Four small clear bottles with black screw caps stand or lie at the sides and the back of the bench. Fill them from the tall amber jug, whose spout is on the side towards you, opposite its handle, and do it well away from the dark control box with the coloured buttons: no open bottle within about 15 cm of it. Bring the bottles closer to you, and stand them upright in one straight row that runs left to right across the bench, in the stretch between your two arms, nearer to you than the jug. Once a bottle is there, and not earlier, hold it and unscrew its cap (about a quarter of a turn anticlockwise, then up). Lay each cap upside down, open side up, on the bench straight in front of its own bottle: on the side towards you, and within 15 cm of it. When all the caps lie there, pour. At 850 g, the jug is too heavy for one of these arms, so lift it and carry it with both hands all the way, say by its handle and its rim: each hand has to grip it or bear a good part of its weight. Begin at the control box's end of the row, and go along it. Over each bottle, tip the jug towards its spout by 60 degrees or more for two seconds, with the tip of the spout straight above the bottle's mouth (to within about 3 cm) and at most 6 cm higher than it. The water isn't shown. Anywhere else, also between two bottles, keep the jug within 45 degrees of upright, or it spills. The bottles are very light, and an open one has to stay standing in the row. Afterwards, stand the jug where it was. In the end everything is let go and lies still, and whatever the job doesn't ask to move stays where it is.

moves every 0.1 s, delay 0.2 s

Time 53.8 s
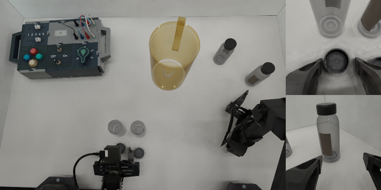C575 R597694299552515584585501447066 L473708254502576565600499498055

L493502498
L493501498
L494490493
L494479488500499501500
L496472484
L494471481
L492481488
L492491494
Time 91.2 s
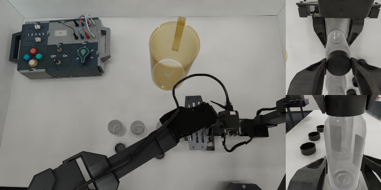C575 R528698271401515502502499600045 L531679270500600502512502401039

R501506497 L499494500500453500490
R501506497 L499493500499466500490
R501506498 L500490499499483500490
R501506498 L500486499500493500490
R501506497 L500478501503498498490
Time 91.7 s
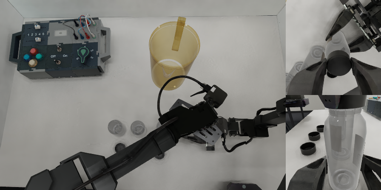C575 R528698271401514502502499600045 L531677270500600501577501436039

R501506498 L501470502505500495490
R502506498499501498523 L499467502511501487490
R502506498499501498523 L496470503516502481490
R502504498499500499515 L493472503521503474490
L492474503523505471490
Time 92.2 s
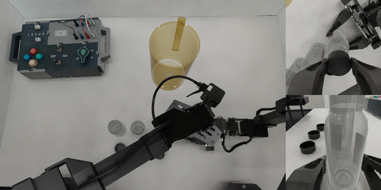C575 R528699271401516502502498600058 L530671270507599507578499438039

R508497499 L492475502524505469490
R515494500 L491477502524505469490
R526488501499501501500 L491477501523506469490
R532482502497501501500 L490478501521505470490
R531474502491503501500 L488478503520504471490
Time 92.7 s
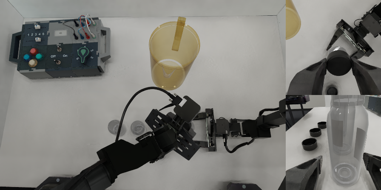C575 R532700270401517502501500600066 L526662270550580535570487430039

R526469500484504502500 L488478504519504471490
R516462498475506503500 L487479503518504472490
R511457497469507504500 L487479501517504472490
R507454497465508504500 L487480500515504473490
R506453498464509504500 L487482500513504474490
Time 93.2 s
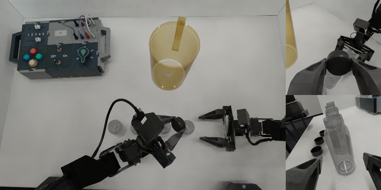C575 R543688271401515505509525596066 L521653269580538547557479421039

R505452498464509504500 L489488500509503479490
R505452498464510504500 L490492499506502483490
R501453499464510504500 L494498499503502491490
R498454500464510504500 L497502501501501497490
R484457499464510504500 L499504501
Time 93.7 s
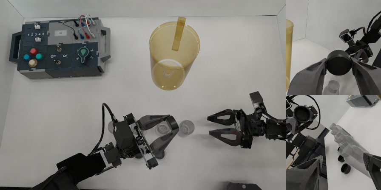C575 R546669270401513511517576562066 L516645269589501546545475414039

R473460498465510504500 L499505501
R454464494465509504500 L499505501
R444467494465509504500 L499505501
R449473493471507504500 L499504501
R459479494478506504500 L500502501
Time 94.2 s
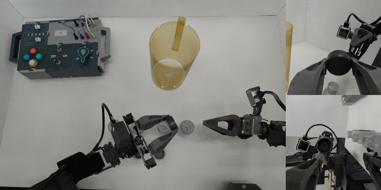C575 R535651269403516518516599503066 L516645269589499545544475414039

R478488498489505502500
R490494500497502501500
R497498502
R498499502
R499499501
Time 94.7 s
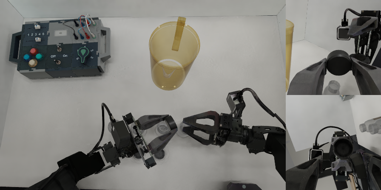C575 R522644267403517520512597478066 L515645269589500545544474414039

hold
hold
hold
hold
hold
hold
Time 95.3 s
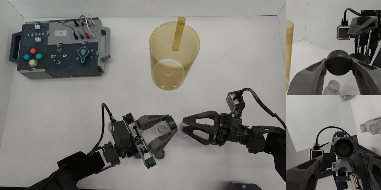C575 R522644267403516521512597478066 L515646269589500545544474414039

R493502501
R487503502
R480505502
R478506503
R482504503
R488502504
R495500504
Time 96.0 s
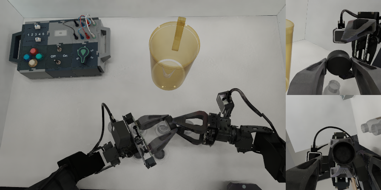C575 R515646267403516520511597477066 L515646269589500545544474414039

R499499504
R500498503501500500462
R500499503501500500462
R500499503501501500475
R500498503501501500489
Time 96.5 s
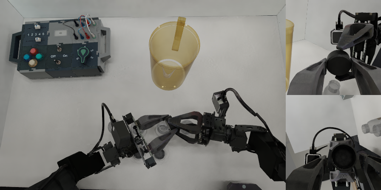C575 R513646268403516520511597477046 L515646269589500546544474414039

R500499502501500500489
R500498502501500500489
hold
hold
L500501498
L500501498
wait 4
L500501499500500500529
L500501499500500500529
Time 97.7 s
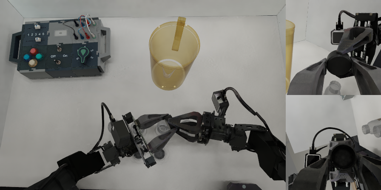C575 R513646268403516520511597477039 L515645270589500546544475414039

L500501499500500500519
R501502499
R501502498
R501502499
R500502498
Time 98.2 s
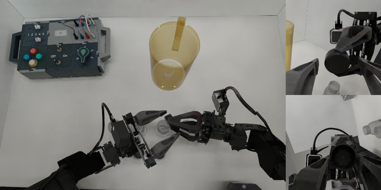C575 R513646269403516520511597478039 L515645269589499546544474414067

R500502498
R500502498
R511502496501500499490 L488499494
R521502493503500497490 L477498490501499500500
R525510488514500491490 L471490496507492499472
R521519481523499485490 L470483505513484499472
R514529477529497480490 L481477519518475501483
R510534477531495477490 L492474528521469503500
R508536477531491475490 L498475534518464505500
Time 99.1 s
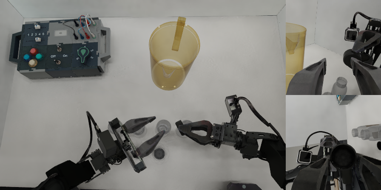C575 R521650264406524525524597499039 L506643269583495556555483418040

R506536476530488475490 L500476538515461506500
R505536475529485475490 L499480538508458505500
R506536475527483475490 L499482537503457504500
R506534476525480476490 L499485533495457502500
R506534476524477476490 L499487531490458499500
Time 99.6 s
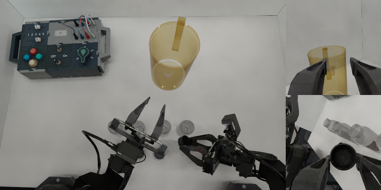C575 R525665255416545529554568550039 L505634283541484590591509460038

R506533477522475477490 L500490528483460494500
R506533477521473477490 L500492527479462491500
R505534478517473480490 L501494525474467488500
R504533481514473482490 L501494525471470485500
R503535488509479486490 L500494527468475481500
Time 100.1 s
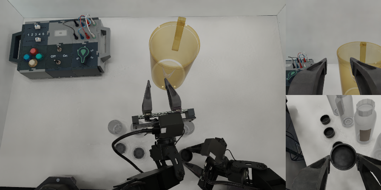C575 R527679247427565522543519588039 L505631296481506598598509518038

R502537495506484489490 L501494527467478479500
R502540506502492494490 L502494527466485477500
R501543513500498497490 L502495527466490475500
R500539514 L502500528469495475500
R500534513498504500490 L501505530473499477500
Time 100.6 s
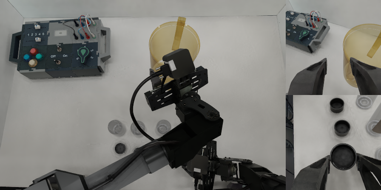C575 R529695245435575513517498599039 L506633305459560569589507546038

R500523507498503500490 L498512527485500483500
R500514503 L496515523494500489500
R499506500 L499506515500501494500
R499502499 L500500508501501497500
R499500499499501501517 L499493506502500498500
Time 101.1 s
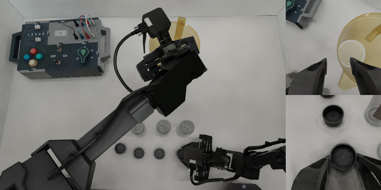C575 R529707249437576514519498598039 L505641315475586544588503547038

R499500499499500501517 L498492506503500498500
R500500498499500501512 L499491505503500498500
L498490506503500498500
L497491505
R500500498 L497491504
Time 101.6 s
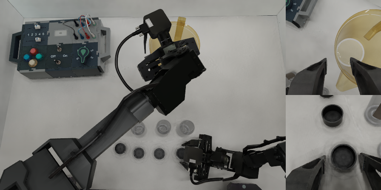C575 R529707249436576514519498598054 L506643315476587543589502545038

L498491502
L500493500
L500496500
L500497500
hold
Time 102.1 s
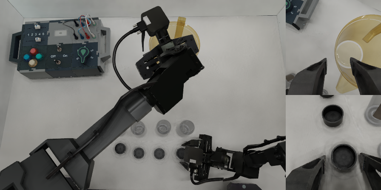C575 R529707249436575514519498598054 L505641316477586545589500546038

hold
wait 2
R501490500
R503479499
R506465499501499500483
R509456498501499500483
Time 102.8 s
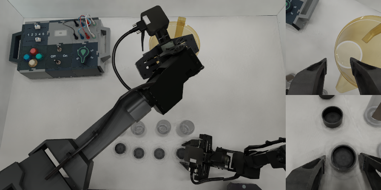C575 R529705249435575513520499598054 L505640316477586545589500546038

R507453497501498499490
R505454497502497498500
R503452498503496498500
R501449499504496499500
R500440500504496499500
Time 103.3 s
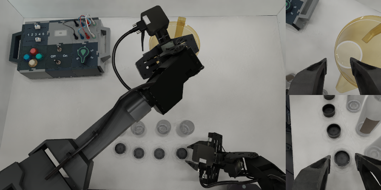C575 R531685248435575513522502597038 L505640316477586545589500546038

R499431502503496499500
R499424504503496499500
R499420506504496499500
R498426514503497501500
R498432521503498504500
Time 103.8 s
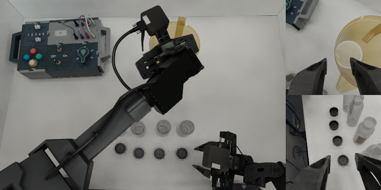C575 R532658247435575512520502598038 L505640316477586545589500546038

R501448539504500509500
R505461554504502513500
R508476571505504517500
R509483582506504519500
R509489588506505521500
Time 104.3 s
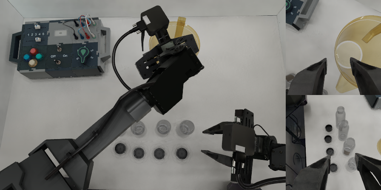C575 R534636259428568513518500598038 L505640316477586545589500546038

R508491589506504522500
R509491589507504522500
R509490589507504521500
R510490589507505521500
R510490589508504521500
